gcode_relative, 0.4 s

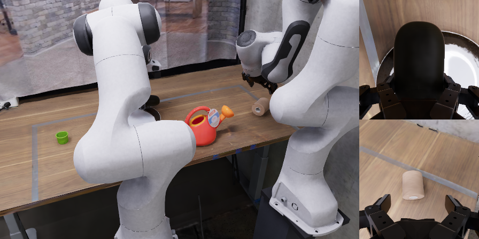R 440 -414 159, 28 -53 -80, -90 -43 -3, 85. L 666 47 70, 1 2 -100, -99 11 0, 65. Camera -528 386 760, 77 -34 -53, -40 -92 1

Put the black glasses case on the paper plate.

T1 G91 G1 X7.0 Y-7.9 Z-26.5 A-4.6 B-0.7 C2.3 S85.0
T2 G91 G1 X10.1 Y25.0 Z0.1 A0.1 B0.2 C-2.3 S25.2
